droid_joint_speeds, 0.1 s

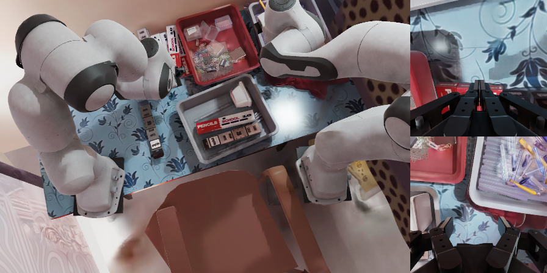R joints 19 -22 12 -158 -7 134 -31, 330 -249 194, 6 -17 -98, 35 -92 18, 66. L joints -63 14 15 -153 -42 180 116, 353 125 55, 20 -14 -97, -19 96 -18, 1. Camera -262 28 1201, 31 -1 -95, -6 -100 -1

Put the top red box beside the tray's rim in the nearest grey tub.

[0.00, 0.00, 0.00, 0.00, 0.00, 0.00, 0.00, 0.22, -0.92, -0.24, 1.09, -0.06, 0.72, -0.43, -0.55, 1.00]
